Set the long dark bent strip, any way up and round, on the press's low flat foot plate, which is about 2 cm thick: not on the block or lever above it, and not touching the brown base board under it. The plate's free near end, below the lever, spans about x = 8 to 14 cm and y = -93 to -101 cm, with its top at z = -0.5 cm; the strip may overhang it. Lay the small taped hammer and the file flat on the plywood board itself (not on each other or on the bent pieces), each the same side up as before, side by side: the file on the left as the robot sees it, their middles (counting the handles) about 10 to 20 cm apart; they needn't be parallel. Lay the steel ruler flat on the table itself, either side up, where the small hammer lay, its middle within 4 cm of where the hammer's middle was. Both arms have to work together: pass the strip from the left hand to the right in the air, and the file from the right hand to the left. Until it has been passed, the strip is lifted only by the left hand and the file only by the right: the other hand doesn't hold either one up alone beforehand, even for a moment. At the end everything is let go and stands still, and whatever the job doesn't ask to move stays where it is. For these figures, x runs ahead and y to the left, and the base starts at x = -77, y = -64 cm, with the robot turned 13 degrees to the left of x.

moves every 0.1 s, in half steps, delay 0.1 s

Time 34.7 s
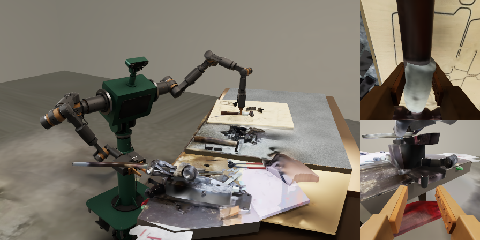C521 R460694577570513430429505430028e364626603 L609684764500600500517500599022e559594820 E500531

R503498506501494501518 L500508500
R506498508500490503518 L500518500
R510494516501484507510 L500528500
R517492525503478508500 L499536501
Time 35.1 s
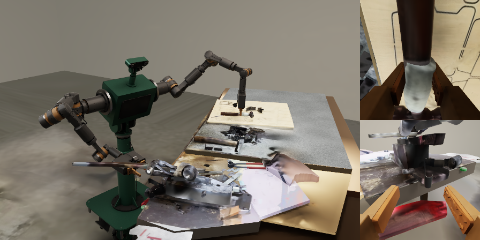C521 R462693579574515435433504425046e362624603 L609686763500600500517500599022e559594820 E500531

R520486528503472508500 L499534501
R521490535504466513500 L500530500
R521484532504468513500 L500520500500498503518
R524484532503468511500 L499512501500498503519
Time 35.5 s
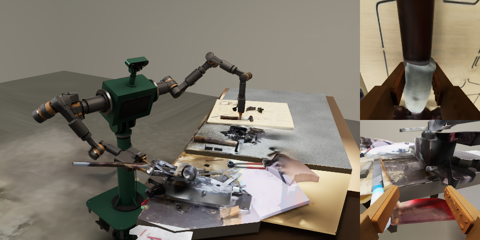C521 R466692587586524454453501412046e354618605 L609693763499600500517500599024e561597819 E500531

R521488530504468513500 L501506501500500500514
R517488525504472516500
R513490521503476517500 L500490500
R511494514503478517500 L500482500
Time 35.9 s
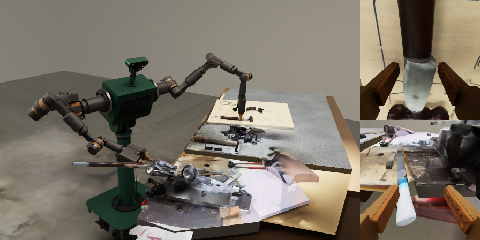C521 R471690594590536477475500403046e347614605 L609693764499600500516500599040e561597820 E500531

R509494508501480518500 L492468506500496500500
R504494504503482520500 L486454509500492500500
R504494501503484520500e452614466 L465450521499480499490
R500496494502484521500e484560485 L442452536499470499490
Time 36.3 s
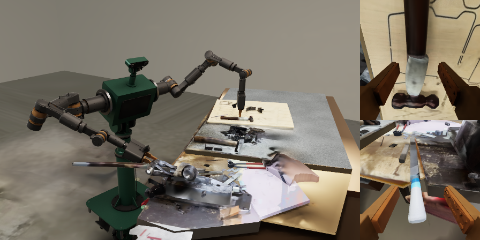C521 R473689597586550492491499400046e340623602 L606686765499600500510500599037e558593822 E500531

R503500503504486516500 L418456549500458500495
R503498503503488514500 L404466560500448500500
R503498503501492510500 L403472559499452499500
R504498501500496506500 L411472556499456499500
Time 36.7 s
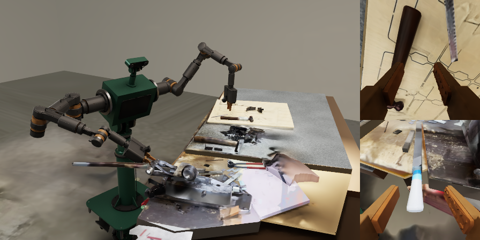C521 R472689597580560501500501400046e338629600 L588678776499600500476500597030e546580834 E500531

L434480541500466500500
Re506478506 L451486530500476500500
Re503478506 L475492514500488500500
L494496503
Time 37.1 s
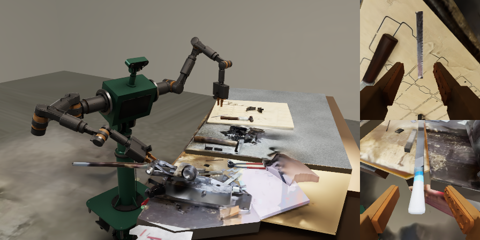C521 R473689597579562503502501400046e341627601 L575675784499600499455500589030e535573843 E500531

hold
hold
hold
hold
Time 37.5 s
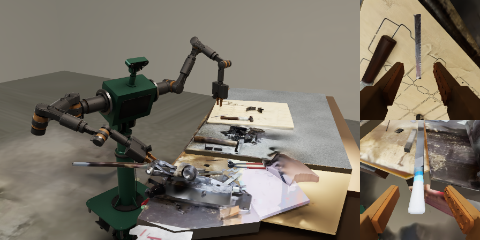C521 R473689597578562503502502400046e341627601 L574675784499600499454500589030e534572844 E500531

hold
hold
hold
R503508500 L503512500
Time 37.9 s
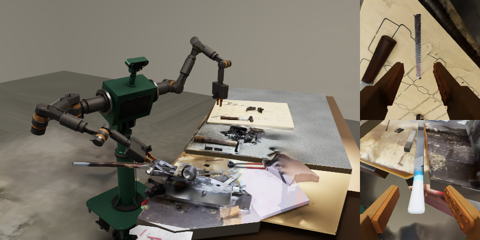C521 R472689597578562503502501400046e341626601 L574675784499600499454500589030e535573843 E500531

R506518503 L503522500
R510534504500502500500 L506542500500498500500
R516546504500504500500e528496500 L508558500
R517550506e531498500 L504564501
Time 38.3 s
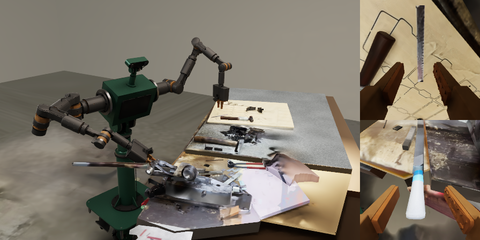C521 R474694598579562501501501400046e343628600 L576681784500600499454501589030e537574842 E500531

R513554504 L504564501
R510538504500502500460 L501550501
R506526503500502500460 L499536501
R503514500500500500463 L499522501
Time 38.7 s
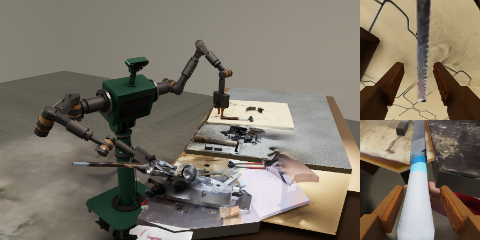C521 R477703598579562500500501400031e348629600 L577693784500600499454501589030e543577839 E500531

R503504500500500500475 L499514501
R500502500500500500478 L500510500501498499470
R500502500500500500478 L500506500501498499470
R500502500500500500478 L496506504501500499479
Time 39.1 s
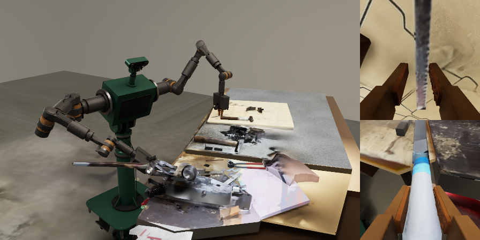C521 R478703598579561500500501400023e349630600 L577695784500600499453501588015e544578839 E500531

L497500503500500500491
R500500500 L500500500500500500491 B500500500
L500500500500500500491
L499506501
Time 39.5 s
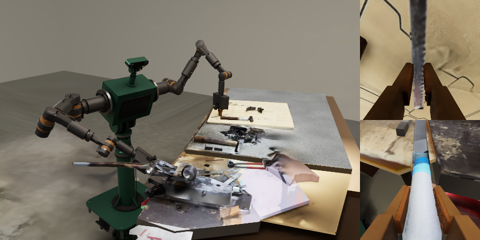C521 R478703598579561500500501400023e349630600 L577695785500600500453500588009e543578839 E500531

hold
hold
hold
R499494501 L500492497
R497486503 L500484497
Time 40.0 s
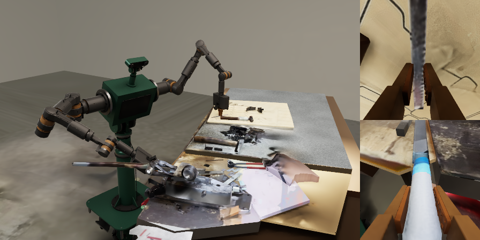C521 R478703598579561500500500400023e349630600 L577695785500600499453501588009e543577839 E500531

R497470508 L497468480500506500491
R497456514 L491456463500510500491
R500442528 L484450436500516500491
R501432538 L479448414500522500491
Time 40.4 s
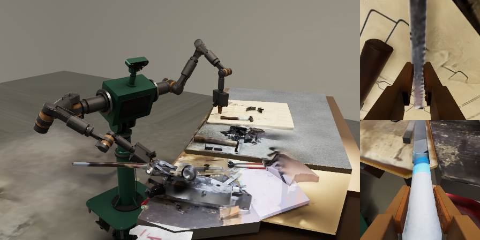C521 R477697601578562500500500400023e349623602 L575687779500600499458500591009e541576836 E500531

R509434548 L474462395500528500491
R516438555 L470476386501532499491
R530450558499496499490 L467492380501534499491
R541460558499492499490 L466502378500536500491
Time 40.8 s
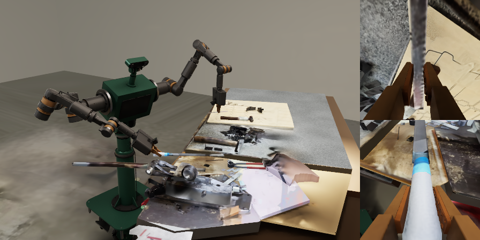C521 R480683612579562500500500400023e352609607 L569679756500600499478501598009e539576821 E500531

R554478562500492500490 L469508381501536501491
R564488563500492500490e569478524 L467512383501534501491
R565492565500490500490 L470526391500528500491
R567494563499490499490 L471536401501522499491
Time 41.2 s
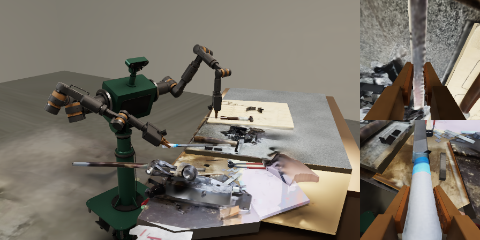C521 R492679625579561505506501400023e364604612 L562680730500600499504501600010e539582801 E500531

R568494562500490497490 L474546415503516500491
R568494565501490499490 L479556428501512501491
R567494563501490499490 L483554449501508501491
R568492565501490499490 L487548465
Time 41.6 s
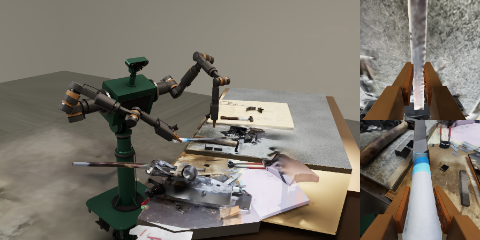C521 R507677639579560511514501401023e379604616 L558689713499600500515500599010e539590784 E500531

R568494565500490500490e569504535 L493538482500502500491
R568494565499490499490e569504538 L497530494
R567496566499490499490 L499518499500502500517
R567494563501490499490 L499512499500500500517
